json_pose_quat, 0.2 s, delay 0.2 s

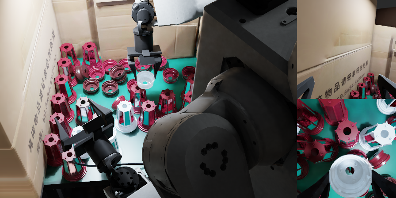R 489 -56 156, -36 21 -91, 50 87 0, 57. L 359 245 344, 98 1 20, 0 -100 3, 89. Camera -196 434 1109, 50 -37 -79, -59 -81 0
{"right": {"position": [0.489, -0.056, 0.156], "rotation": [0.203, -0.253, -0.944, -0.056], "gripper": 0.057}, "left": {"position": [0.359, 0.245, 0.344], "rotation": [0.007, 0.634, 0.011, 0.773], "gripper": 0.089}}

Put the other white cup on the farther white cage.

{"right": {"position": [0.481, -0.004, 0.159], "rotation": [0.205, -0.249, -0.945, -0.055], "gripper": 0.046}, "left": {"rotation": [0.007, 0.635, 0.011, 0.773]}}
